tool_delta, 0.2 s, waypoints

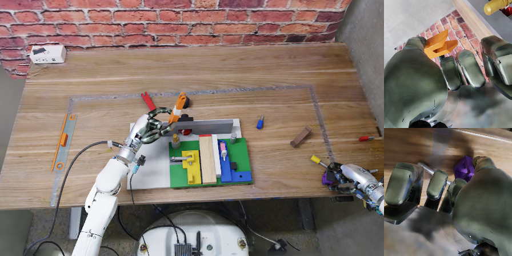R 495 1106 394, -69 70 17, -23 1 -97, 30, tips 41 -141 240, 42 -183 241, 32 -140 150, 53 -143 142, 67 -149 120. L -62 905 532, 96 -14 23, -19 23 95, 27, tips -6 148 237, -7 189 237, 4 149 142, 22 154 132, 41 162 118. Camera 1123, 0 88 48, 100 0 0

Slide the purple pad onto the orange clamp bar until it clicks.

R500500500500500500470t500501500i500501500 L560432532505473475473t500499500i500500500r500500500
